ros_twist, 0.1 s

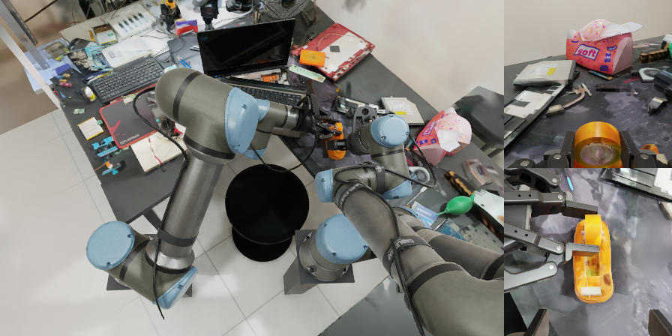R 324 -376 109, 42 0 -91, 0 -100 0, 87. L 414 -366 89, 2 -93 -37, -100 -3 0, 42. Camera -187 -42 972, 46 -3 -89, -3 -100 1

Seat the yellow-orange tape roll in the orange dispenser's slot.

right_twist: {linear: {x: 0.000, y: 0.000, z: 0.000}, angular: {x: 0.00, y: 0.00, z: 0.00}}
right_gripper: {position: 0.088}
left_twist: {linear: {x: -0.001, y: 0.000, z: -0.011}, angular: {x: 0.00, y: 0.00, z: 0.00}}
left_gripper: {position: 0.028}
